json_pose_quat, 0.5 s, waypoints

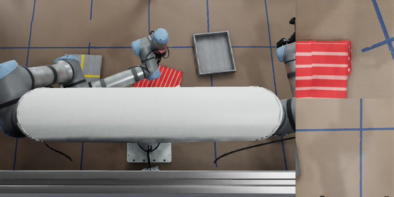R 456 -765 250, -6 2 -100, -2 -100 -2, 89. L 476 -67 86, 0 0 -100, 93 -36 0, 89. Camera -155 -6 1602, 25 1 -97, -1 -100 -1
{"right": {"position": [0.456, -0.765, 0.250], "rotation": [0.009, -0.999, 0.012, 0.030], "gripper": 0.089}, "left": {"position": [0.476, -0.067, 0.086], "rotation": [0.002, -0.825, -0.565, 0.001], "gripper": 0.089}}

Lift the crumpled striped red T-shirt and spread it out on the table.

{"left": {"position": [0.474, -0.070, 0.086], "rotation": [0.002, -0.823, -0.568, 0.001]}}
